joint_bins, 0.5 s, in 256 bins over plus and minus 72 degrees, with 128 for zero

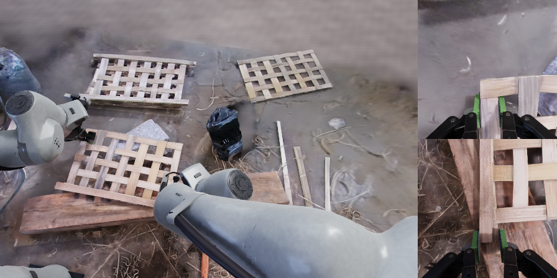R joints 58 18 4 -134 78 168 -103, 288 83 73, 0 50 -87, 100 0 0, 31. L joints 0 7 4 -153 -12 173 17, 472 449 64, 23 -1 -97, -2 -100 0, 26. Camera 83 -51 950, 46 8 -88, 16 -99 0

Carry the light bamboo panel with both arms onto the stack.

126 117 117 131 89 113 160 1 129 120 130 144 141 103 117 0
